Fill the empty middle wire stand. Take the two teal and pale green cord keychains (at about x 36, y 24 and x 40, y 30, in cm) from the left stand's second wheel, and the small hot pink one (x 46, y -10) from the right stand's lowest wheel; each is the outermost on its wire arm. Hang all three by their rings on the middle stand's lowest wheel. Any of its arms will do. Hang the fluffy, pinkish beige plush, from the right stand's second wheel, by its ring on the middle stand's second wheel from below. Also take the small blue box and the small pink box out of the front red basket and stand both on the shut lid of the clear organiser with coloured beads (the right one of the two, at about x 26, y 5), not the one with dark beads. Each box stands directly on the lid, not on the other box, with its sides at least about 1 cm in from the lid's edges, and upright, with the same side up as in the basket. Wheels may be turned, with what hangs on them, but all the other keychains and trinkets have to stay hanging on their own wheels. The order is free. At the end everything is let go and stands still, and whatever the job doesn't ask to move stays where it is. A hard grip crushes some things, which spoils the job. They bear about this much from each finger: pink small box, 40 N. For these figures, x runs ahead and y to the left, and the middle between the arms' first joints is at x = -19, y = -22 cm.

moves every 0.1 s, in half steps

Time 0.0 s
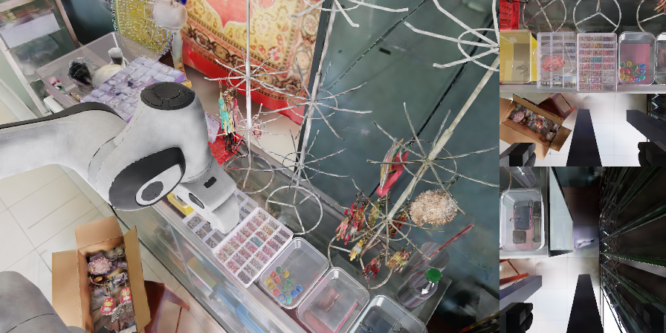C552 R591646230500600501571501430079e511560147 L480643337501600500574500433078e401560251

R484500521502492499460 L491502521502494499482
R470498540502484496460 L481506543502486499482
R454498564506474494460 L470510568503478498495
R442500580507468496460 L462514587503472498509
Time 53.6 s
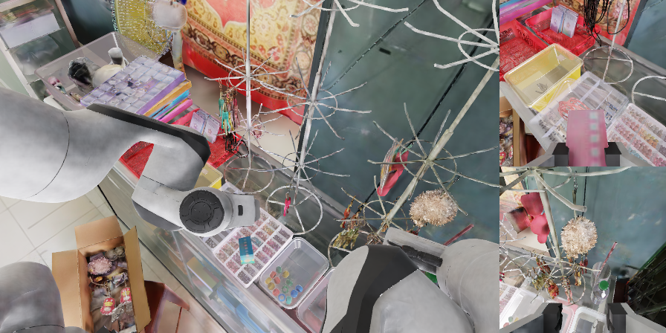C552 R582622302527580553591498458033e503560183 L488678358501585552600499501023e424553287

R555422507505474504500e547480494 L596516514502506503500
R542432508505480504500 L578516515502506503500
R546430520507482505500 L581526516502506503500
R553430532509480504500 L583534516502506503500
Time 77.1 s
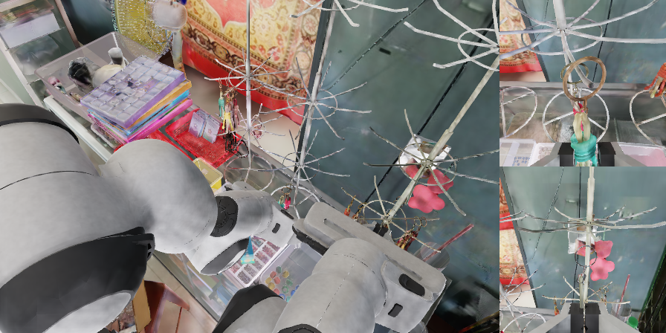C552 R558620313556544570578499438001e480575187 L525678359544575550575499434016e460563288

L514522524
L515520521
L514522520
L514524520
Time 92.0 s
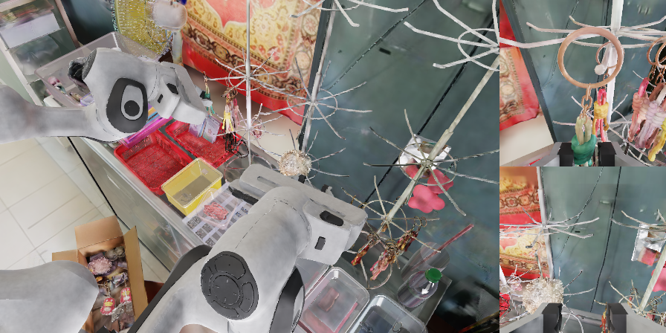C552 R534618333547545576586498448034e475583193 L479643420575558531538501408017e373586319

R529508402485494513500 L462492478500500500500
R526514409485494513500 L444492468499496498500
R515520434485494511500 L432498447499490498500
R505526458489494509500 L428504431499486498500
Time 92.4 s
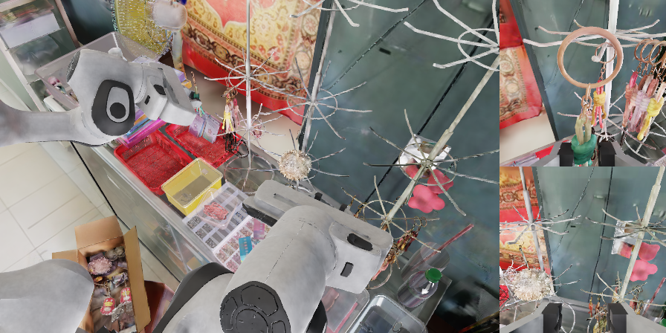C552 R539615323545550574586499449034e478576184 L472641416574558534541500409017e368586312

R499528475491496505500 L434508425499484498500
R498526485493496504500 L470524420498484501500
R497524488495496503500 L504542419496486505500
R496522489495496503500 L530556420495486507500
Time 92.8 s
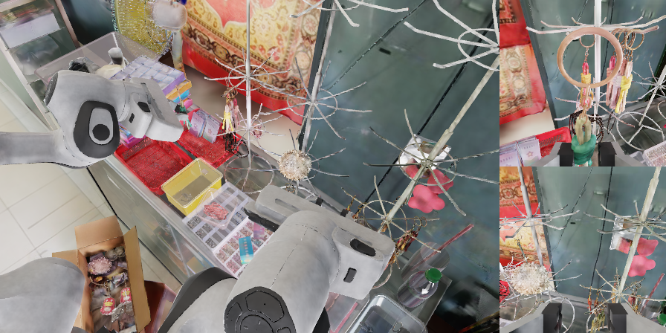C552 R539617321544552573586499449034e479575183 L466643406573556538546500411017e364584302

R497518490497496502500 L531548443494488510500
R499510494 L536550451495488515500
R501504497 L540554458493488516500
L551562457493490516500
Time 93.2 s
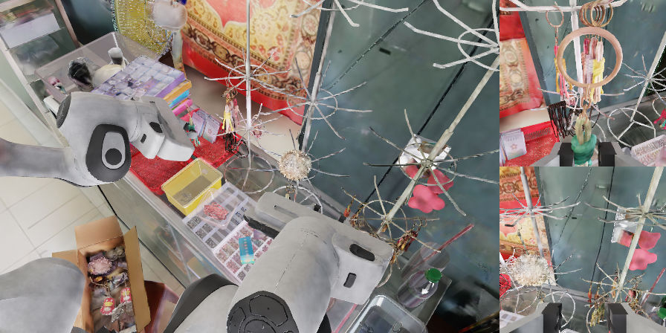C552 R538619320542554573587499450034e481573182 L472650397571559539548499412017e369579302

R501496502 L542552469495490515500
R501496502 L543558470495490515500
R498496501 L542560469495490515500
L548566463495490515500
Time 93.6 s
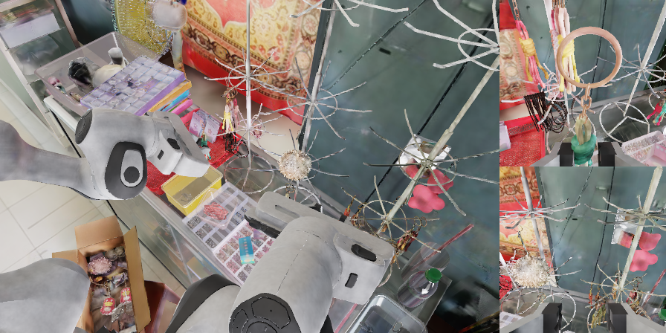C552 R538619320542553574587500451034e482573182 L479657390568562538550499413017e377574307

L540552472496490514500
L541552471496490514500
L543552470497490515500
L548560463496488516500
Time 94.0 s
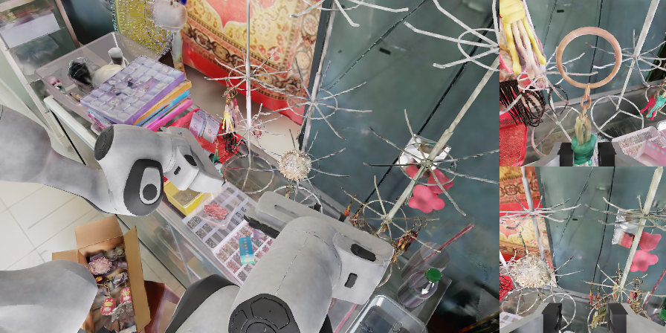C552 R538619320542553574587500451034e482573182 L486665384565566537551498414017e388571313

L537546472496490514500
L540544470499490514500
L538542473498490513500
L540544472500490512500
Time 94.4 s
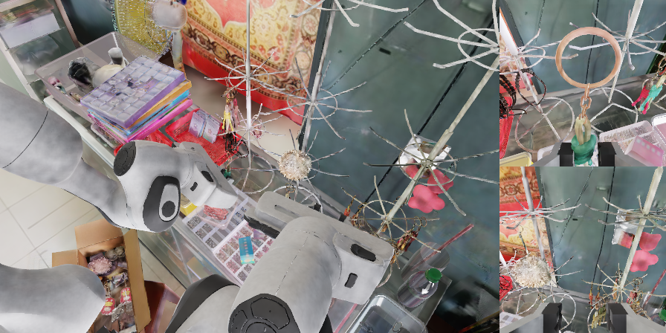C552 R538619320542553574587500451034e482573182 L493672378562570537553498415017e399569318

L537536476500492512500
L535524484501492509500
L531514494502492508500
L529508502503492505500
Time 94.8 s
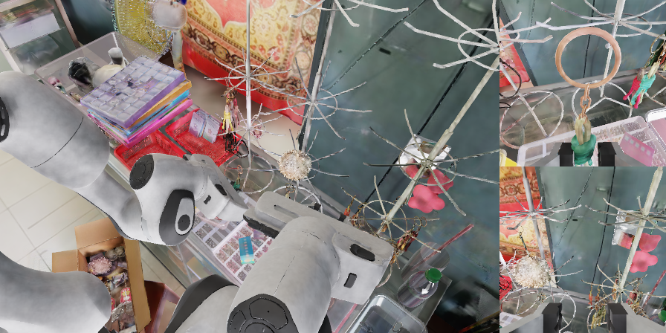C552 R538618320542553574587499451034e481573182 L498678373559572536554498416017e409568322

L527502507503492505500
L525496511502494503500
L523494516504494502500
L521492520503494501500
